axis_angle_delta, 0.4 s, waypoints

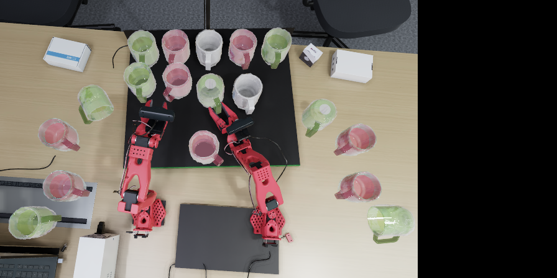R 339 -12 64, 89 46 -4, 46 -89 -1, 36. L 291 162 182, 84 -9 -53, -12 -99 -1, 35. Camera 2 0 919, 25 1 -97, 6 -100 0

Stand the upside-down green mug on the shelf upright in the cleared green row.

right position: -0.5 1.0 0.1; rotation: -0.03 0.04 1.00 0.9; gripper: 0.0
left position: 0.0 0.2 0.1; gripper: 3.6
